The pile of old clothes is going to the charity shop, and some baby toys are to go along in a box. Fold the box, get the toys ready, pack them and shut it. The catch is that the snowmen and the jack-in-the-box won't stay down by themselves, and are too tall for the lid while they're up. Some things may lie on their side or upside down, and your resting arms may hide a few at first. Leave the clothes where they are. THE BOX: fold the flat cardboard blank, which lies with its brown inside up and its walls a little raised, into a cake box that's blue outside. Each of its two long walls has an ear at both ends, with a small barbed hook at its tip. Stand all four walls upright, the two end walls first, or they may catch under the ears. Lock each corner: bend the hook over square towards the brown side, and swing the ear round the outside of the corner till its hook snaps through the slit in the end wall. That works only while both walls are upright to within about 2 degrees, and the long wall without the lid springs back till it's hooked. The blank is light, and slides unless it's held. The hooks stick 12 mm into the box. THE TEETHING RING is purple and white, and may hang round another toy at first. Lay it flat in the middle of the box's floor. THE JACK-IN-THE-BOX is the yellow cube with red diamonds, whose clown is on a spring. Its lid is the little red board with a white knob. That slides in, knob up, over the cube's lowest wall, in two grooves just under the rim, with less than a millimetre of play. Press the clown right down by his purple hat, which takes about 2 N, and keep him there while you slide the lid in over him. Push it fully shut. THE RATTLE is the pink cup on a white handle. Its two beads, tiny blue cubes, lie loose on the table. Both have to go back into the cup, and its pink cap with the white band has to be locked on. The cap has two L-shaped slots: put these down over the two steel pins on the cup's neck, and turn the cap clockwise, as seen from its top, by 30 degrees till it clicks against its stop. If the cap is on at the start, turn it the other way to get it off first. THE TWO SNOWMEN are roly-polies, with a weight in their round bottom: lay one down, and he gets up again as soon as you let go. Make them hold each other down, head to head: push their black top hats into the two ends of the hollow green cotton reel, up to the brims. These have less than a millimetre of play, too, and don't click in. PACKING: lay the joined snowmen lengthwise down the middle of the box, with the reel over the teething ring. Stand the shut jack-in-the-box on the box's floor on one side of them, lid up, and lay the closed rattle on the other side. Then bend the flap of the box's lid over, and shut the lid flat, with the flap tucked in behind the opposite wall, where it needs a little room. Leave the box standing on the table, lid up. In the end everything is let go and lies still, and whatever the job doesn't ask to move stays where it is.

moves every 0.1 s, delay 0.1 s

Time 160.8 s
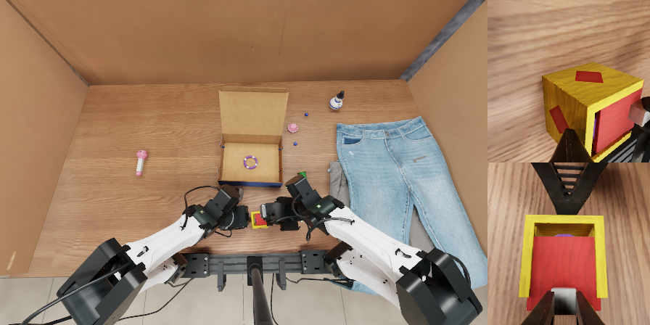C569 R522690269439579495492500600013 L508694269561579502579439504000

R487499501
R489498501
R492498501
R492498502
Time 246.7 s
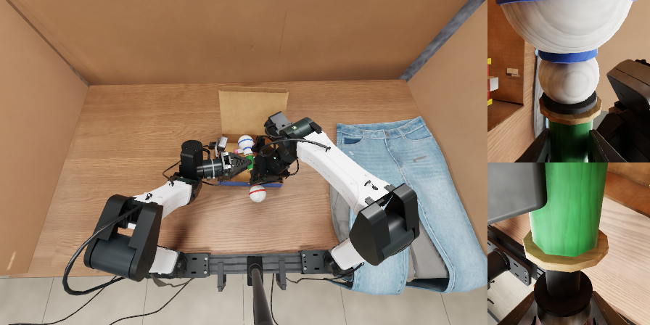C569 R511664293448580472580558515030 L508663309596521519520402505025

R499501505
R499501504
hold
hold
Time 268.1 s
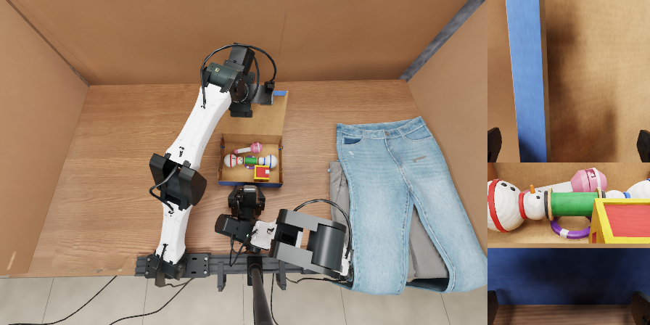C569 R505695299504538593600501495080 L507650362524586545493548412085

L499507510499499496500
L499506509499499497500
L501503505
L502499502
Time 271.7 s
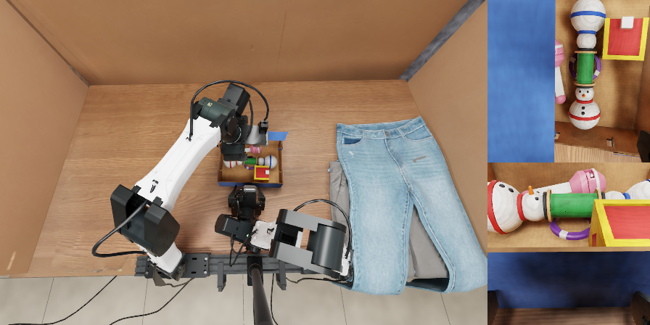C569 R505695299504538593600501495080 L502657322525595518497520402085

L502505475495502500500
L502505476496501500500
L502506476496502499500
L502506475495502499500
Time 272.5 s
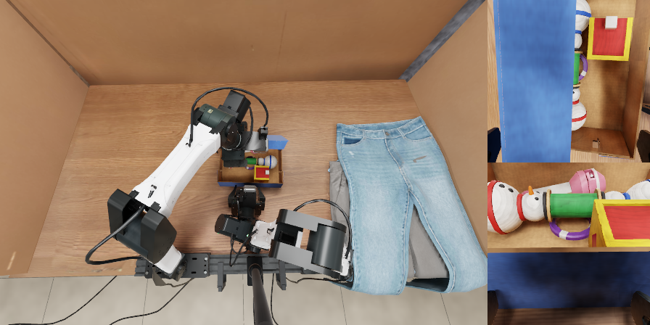C569 R505695299504538593600501495080 L502659319525595517498518402085

L502503481496503500500
L502503481497503500500
L502501486498502499500
L502498491
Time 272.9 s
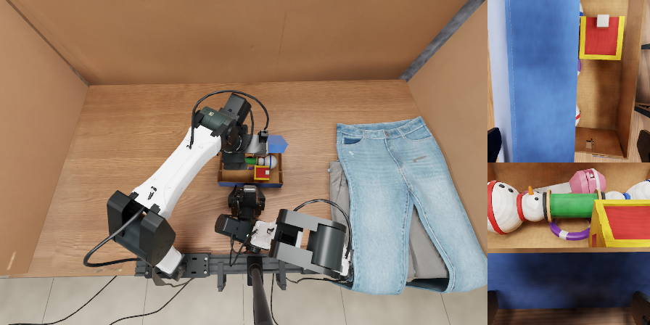C569 R505695299504538593600501495080 L502660315524596514497516401085

L502497496
L501498498
hold
hold
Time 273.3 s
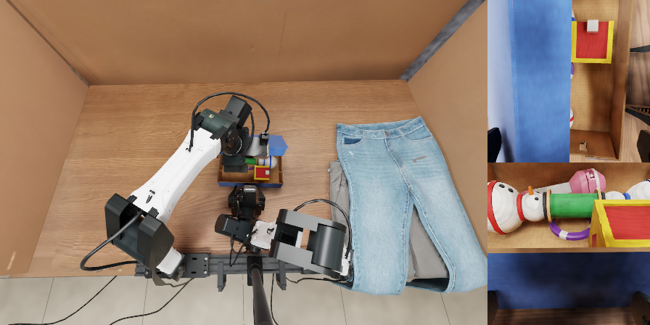C569 R505695299504538593600501495080 L502659314526596514496515401085

hold
R510498489
R520496478
R523493476
R528486485500501505500
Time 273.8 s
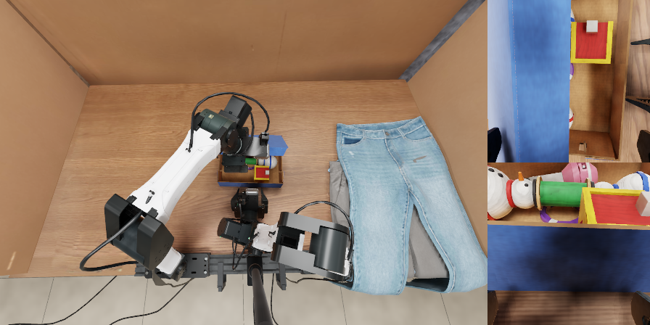C569 R510696294505540592600496496080 L502659314526596514496515401085

R536482495498501506500
R542483499495500504500
R542485501493499502500
R542489502492498500500
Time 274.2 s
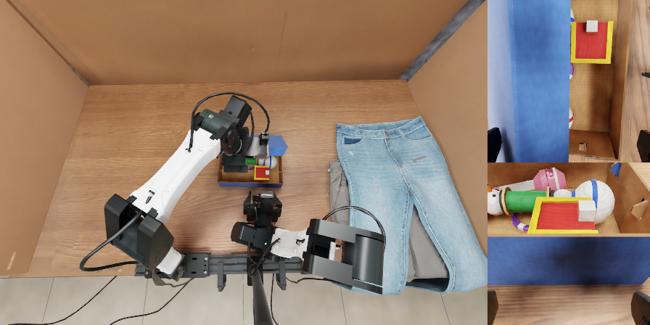C569 R522690293504543590600502495080 L502659314526596514496515401085

R542490501492496499500
R530497499493496497500
R529498498493495497500 L499506496501500500500
R534498499492495496500 L499510492503500500500
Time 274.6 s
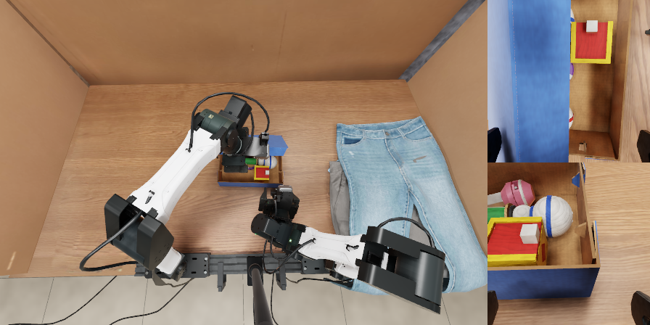C569 R533686294502548588600503496080 L502660313526596514496515401085

R542494499491496497500 L498514488503499501500
R527497499493495498500 L498512491
R525499498493493498500 L498513491502499502500
R532501497491493496500 L499515492503499502500
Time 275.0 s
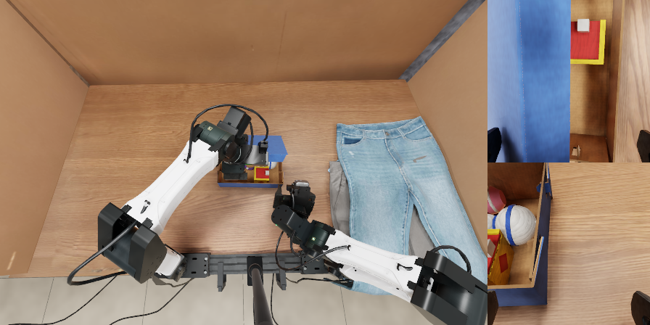C569 R545682295503553585600503495080 L502663310527595517497519402085

R538498497491493497500 L498519489503499502500
R534496498491492498500 L498525486
R530499497490490498500 L498530484
R518501497492488499500 L498535484498499503500
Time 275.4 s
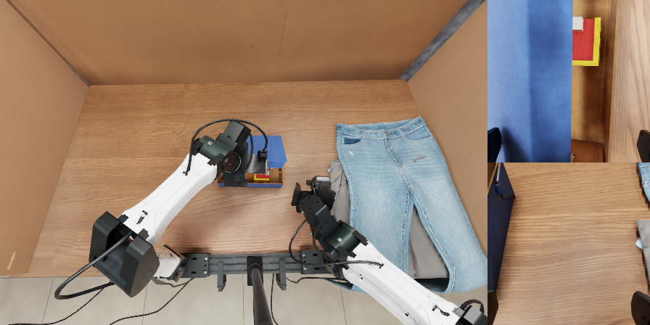C569 R562680295507561579600500491080 L502668306528594522497523403085

R505498499495487500500 L498536486498499503500
R495497500497488501500 L498526492498499502500
R492496501499491501500 L498524495
R491494502501493501500 L498523497
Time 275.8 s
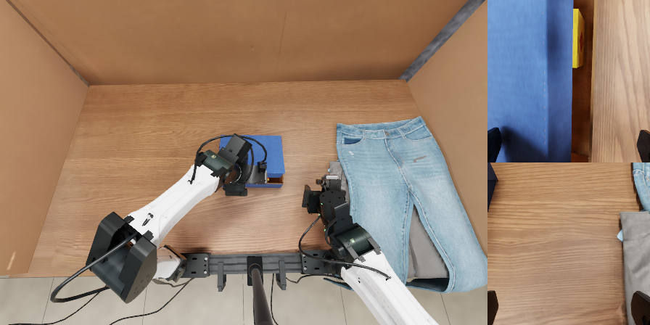C569 R565681294502565576600499498080 L502676302527594521497523403085

R493493503501495502500 L498523497499499502500
R495492503502497502500 L498522498
R495492503502498502500 L497521499500499503500
R497494502 L497520499500499503500
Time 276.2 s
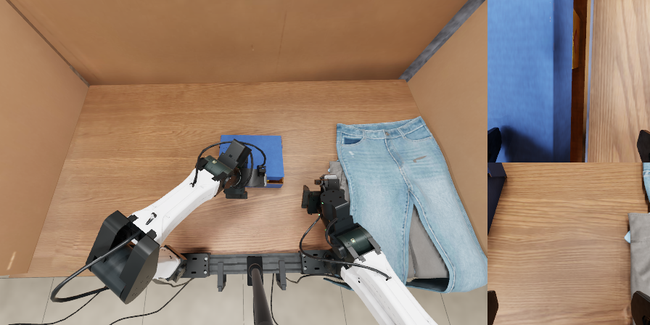C569 R564680295500565576600500501080 L502681301528593522498524403085

R498496501 L497520499500499503500
R499498501 L497516500500500504500
L497516500499500504500
L497517500499500504500
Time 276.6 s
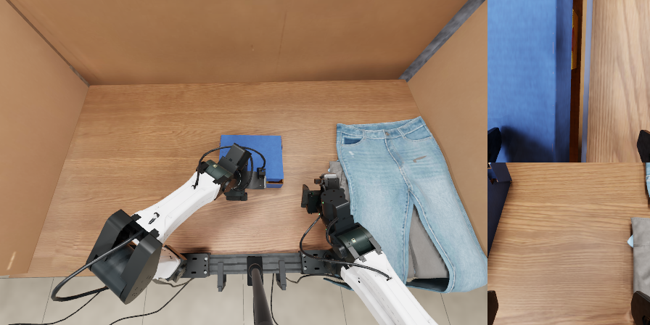C569 R563679295498565576600501502080 L502683301528593524498525403085

L497520500499500503500
L497519500499499503500
L497516500499499504500
L497514500498499504500
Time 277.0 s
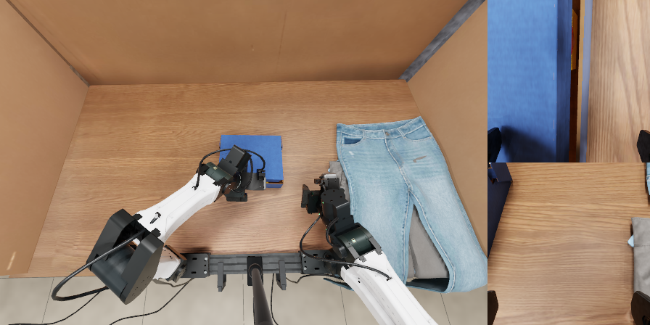C569 R563679295498565576600501502080 L502684301529593525498526404085

L497514500498500504500
L497514500498500504500
L497514500498500504500
L497512500498500503500
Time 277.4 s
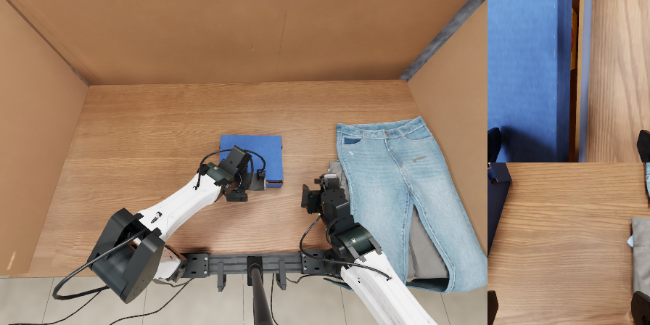C569 R563679295498565576600501502080 L502686301527593524497526403085

L497508501
L497504501
L497503501
L497502501
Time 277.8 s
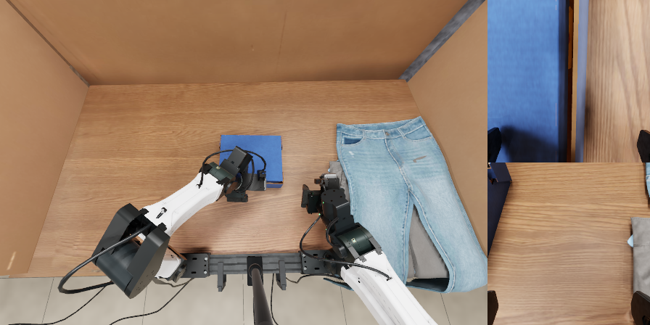C569 R563679295498565576600501502080 L502687301527594523497525403085

L498502501
L498502500
L498502500
L498502500
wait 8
L500484498
L499467496
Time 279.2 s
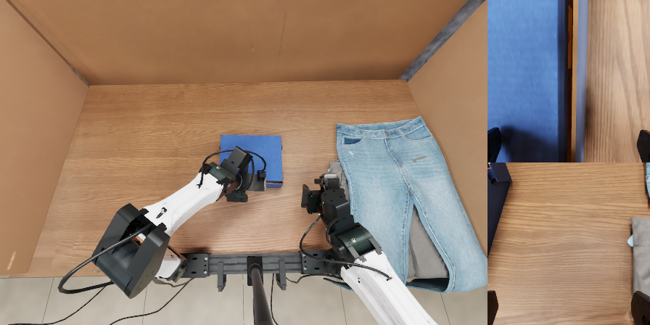C569 R563679295498565576600501502080 L502687300526594523496524403085

L498451498
L501437504505499496500
L494436511510499493500
L484441514512500491500
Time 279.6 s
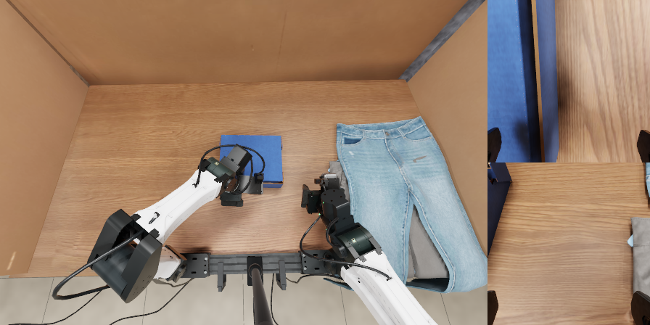C569 R563679295498565576600501502080 L497680295519597514495515401085

L476453511511500492500
L472460508509501493500
L470466503507503493500
L466470500506503494500
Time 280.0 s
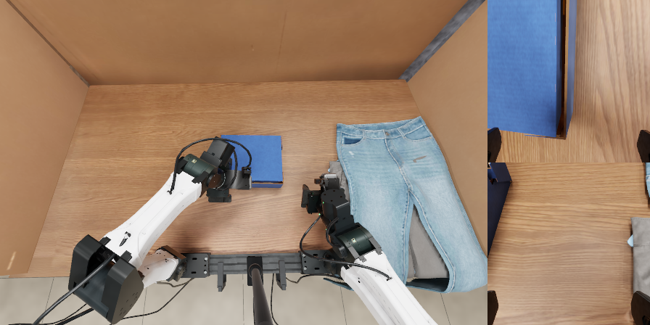C569 R563679295498565576600501502080 L485672297519596519499519402085

L480474500506504494500
L481474499507505494500
L476474498507504494500
L471473498507503494500
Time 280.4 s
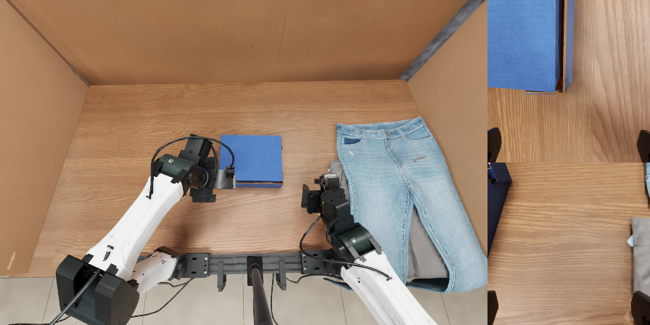C569 R563679295498565576600501502080 L474669295520596518499518402085

L480474500507504494500
L486476501507505495500
L488476502508505495500
L489475503509504495500
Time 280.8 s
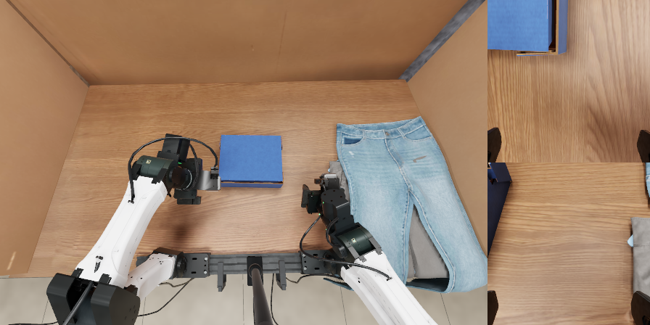C569 R563679295498565576600501502080 L466668294520597516499517401085

L491474504509504495500
L494475505509503495500
L496475506510503495500
L500474507510502495500
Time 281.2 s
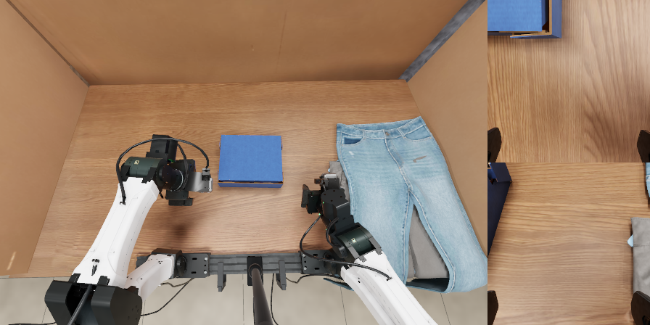C569 R563679295498565576600501502080 L462667293521596515497516401085

L500474507510502496500
L498474507510501496500
L496473508510501496500
L498473508510501496500
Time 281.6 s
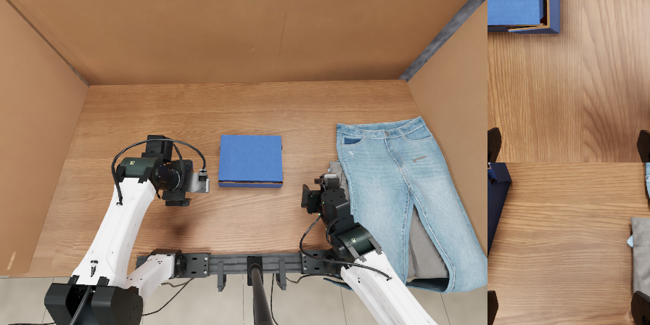C569 R563679295499565576600501501080 L460667293521596515497516401085

L501473509510501496500
L503473510511501496500
L503473511511501496500
L504474510511501496500
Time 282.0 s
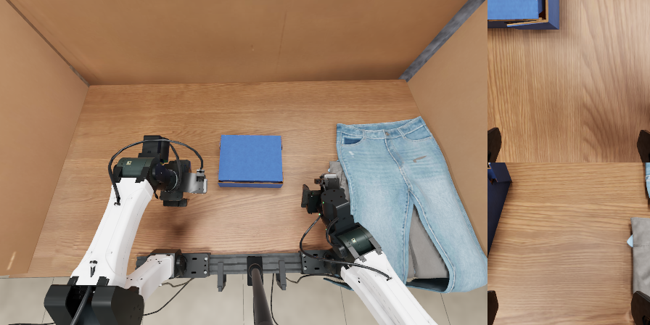C569 R563679295499565576600501501080 L459667292522596515496516401085

L504474510510500496500
L503479508508500496500
L502488504505500497500
L501495501
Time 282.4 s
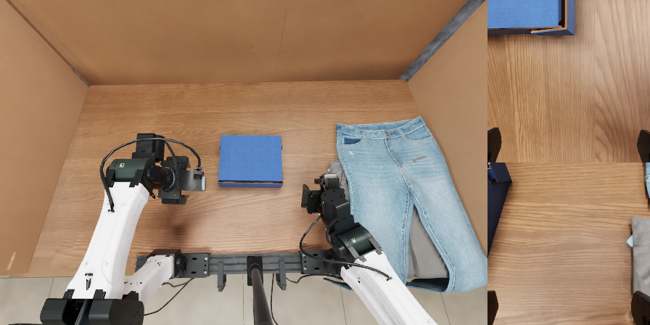C569 R563679295499565576600501501080 L460661294525594523497524403085

L501498500
hold
hold
hold
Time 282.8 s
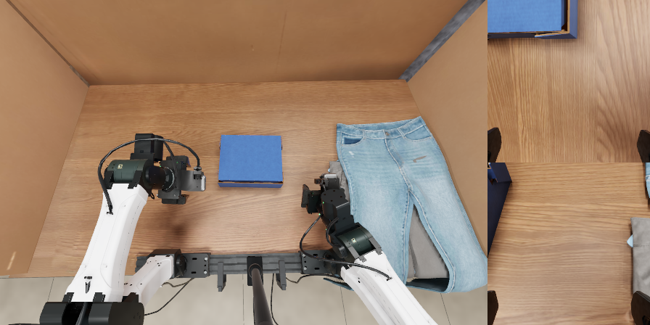C569 R563679295499565576600501501080 L460661294526594523497525403085

hold
hold
hold
hold
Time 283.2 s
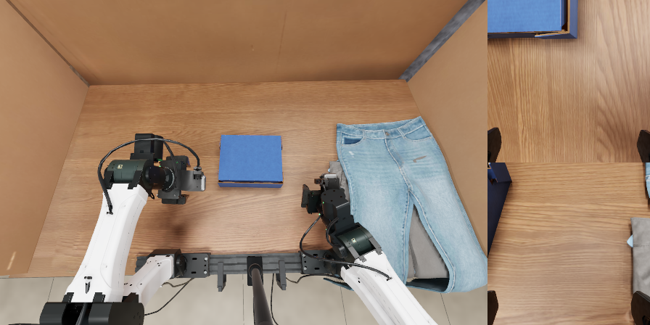C569 R563679295499565576600501501080 L460660294526594523497525403085

hold
hold
hold
hold
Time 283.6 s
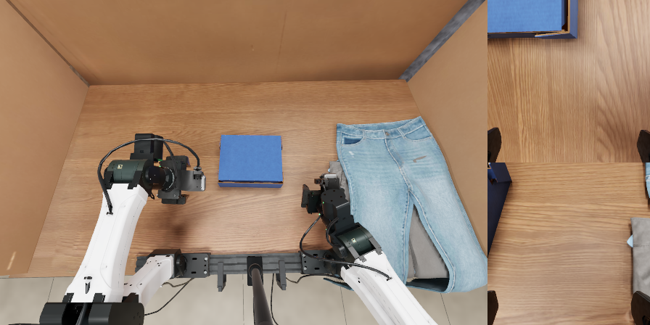C569 R563679295499565576600501501080 L460660294526594523497525403085

hold
hold
hold
hold
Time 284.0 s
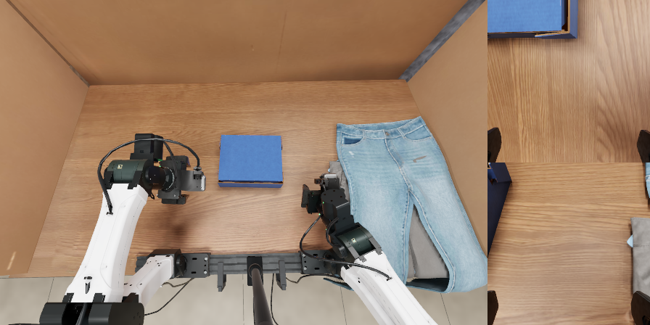C569 R563679295499565576600501501080 L460660294526594523497525403085

done
